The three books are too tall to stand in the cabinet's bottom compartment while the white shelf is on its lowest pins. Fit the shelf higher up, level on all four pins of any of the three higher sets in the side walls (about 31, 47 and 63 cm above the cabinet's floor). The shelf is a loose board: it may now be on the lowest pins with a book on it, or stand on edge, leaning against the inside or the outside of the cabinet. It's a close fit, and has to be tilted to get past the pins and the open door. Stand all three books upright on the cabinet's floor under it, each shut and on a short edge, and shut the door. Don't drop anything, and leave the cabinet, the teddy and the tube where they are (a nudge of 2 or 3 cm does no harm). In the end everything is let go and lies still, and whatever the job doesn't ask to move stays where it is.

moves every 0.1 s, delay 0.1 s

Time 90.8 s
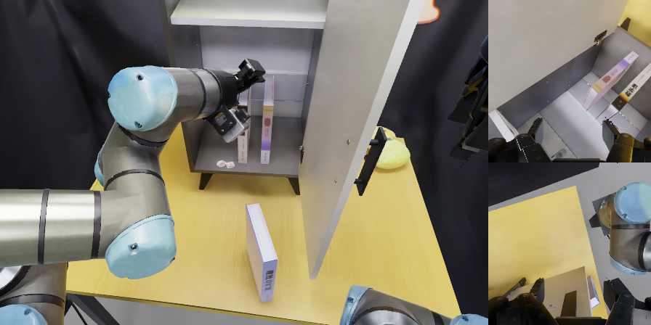C546 R573572333500600509465509407069 L502592392540547578432572492070

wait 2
R500502501499499501500
R499508501497497503500
R496516501494494507500
R493524501492492511500
R490528502492490516500
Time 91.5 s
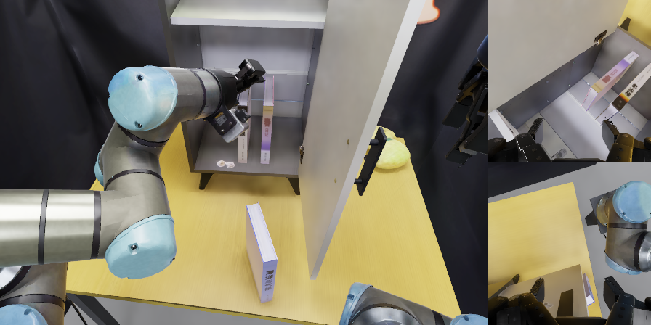C546 R572576333493600503470501405069 L502592392540547578432572492070

R488530503493488519500
R486529504495488522500
R485527506497488524500
R485523509500490526500
R486518512503492527500
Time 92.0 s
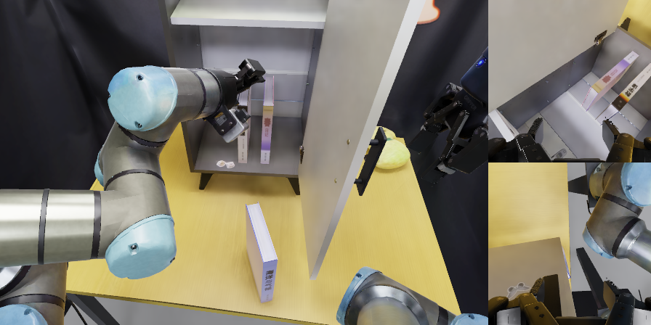C546 R566589335460591491491486401069 L502592392540547578432572492070

R488514514506494526500
R491510516508497524500
R494507516509498521500
R496503515509500517500
R498502512508500513500
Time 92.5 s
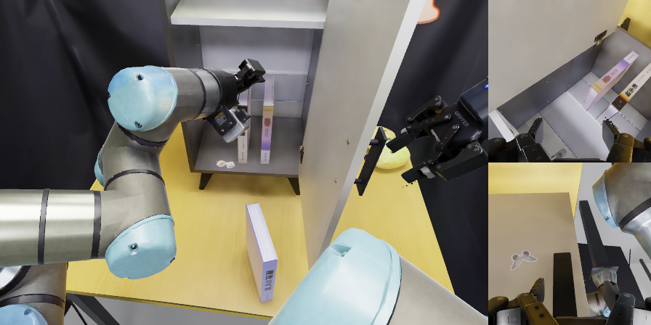C546 R561593342430572497500496400069 L502592392540547578432572492070

R499501508505501508500
R500501504502501504500
hold
hold
hold
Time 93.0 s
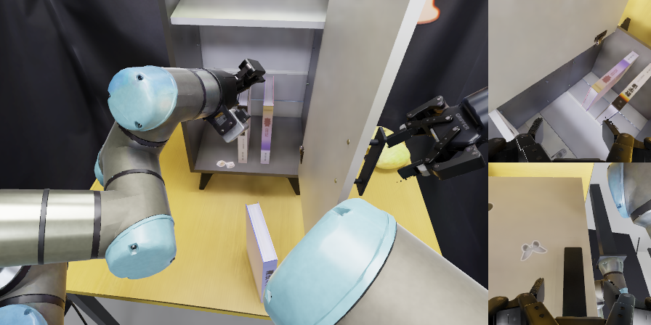C546 R561593344425567500499500400069 L502592392540547578432572492070

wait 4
R495504500500500500494
R491507500500500500494
R488510500500500499495
R490508500
R491508500
R492507500
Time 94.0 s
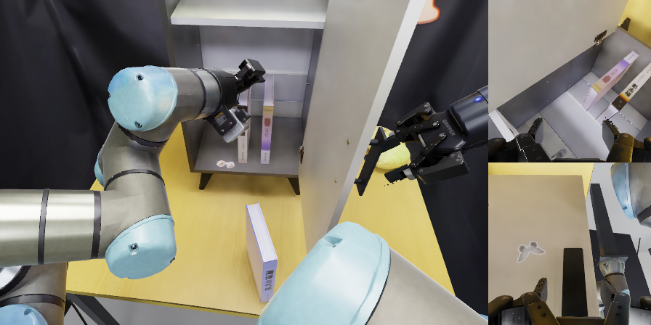C546 R557596344426567501499500400063 L502592392540547578432572492070

R493506500
R494505500500500500494
R494504500500500500494
R494505500500500500495
R495504500
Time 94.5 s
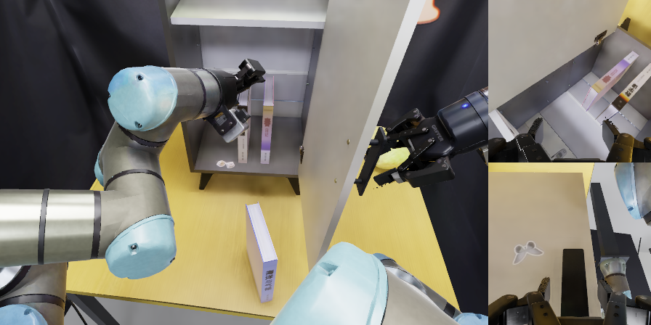C546 R554599344426567501499500400057 L502592392540547578432572492070

R495504500
R496503500
R496503500
R497503500
R497503500
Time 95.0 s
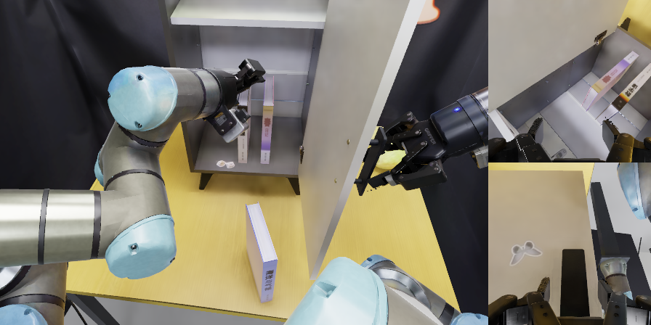C546 R552600343426567501499500400058 L502592392540547578432572492070

R497503500
R497502500
R497502500
R498502500
R498502500
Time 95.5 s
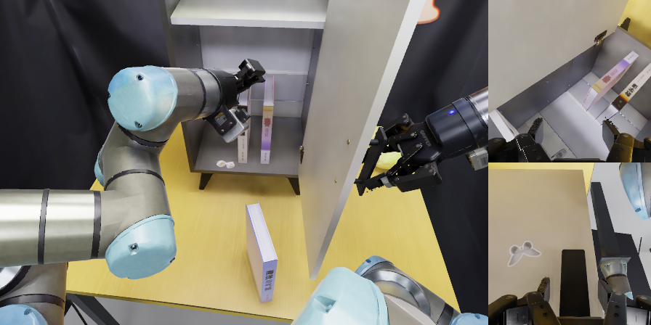C546 R551601343426567501499500400058 L502592392540547578432572492070

R498502500
R497502501
R498502500
R498501500
R498502500
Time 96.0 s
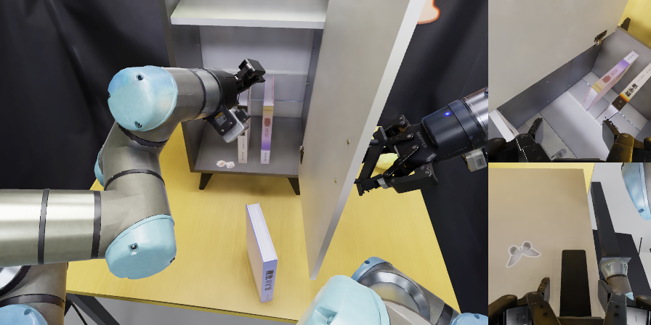C546 R550602343426567501499500400058 L502592392540547578432572492070

R497502500
R498502500
R499500500500500500460
R500500500500500500460
R500500500500500500460
